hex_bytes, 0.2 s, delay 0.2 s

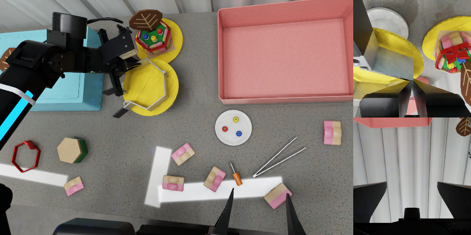R 45 449 -75, 7 9 99, -100 -2 7, 84. L -231 592 225, 55 81 18, -30 -1 95, 3. Camera 726, -20 97 14, 98 21 0

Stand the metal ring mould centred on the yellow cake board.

8008008008008008000007FA8007FA800800800FFF
